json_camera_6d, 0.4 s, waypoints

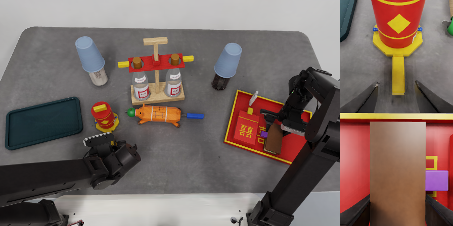R 386 72 793, -14 72 68, -94 -31 13, 53. L -205 107 737, -25 -32 92, 95 -26 17, 42. Camera 747, 3 -46 -89
{"right": {"position": [0.386, 0.072, 0.793], "rotation": [-0.302, 0.624, -0.720, -0.942, -0.310, 0.126], "gripper": 0.053}, "left": {"position": [-0.205, 0.107, 0.737], "rotation": [-0.181, -0.913, -0.365, 0.952, -0.256, 0.167], "gripper": 0.042}}

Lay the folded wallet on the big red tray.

{"right": {"position": [0.387, 0.073, 0.795], "rotation": [-0.302, 0.621, -0.723, -0.943, -0.307, 0.131], "gripper": 0.066}, "left": {"position": [-0.207, 0.104, 0.743], "rotation": [-0.182, -0.913, -0.365, 0.952, -0.256, 0.167], "gripper": 0.043}}
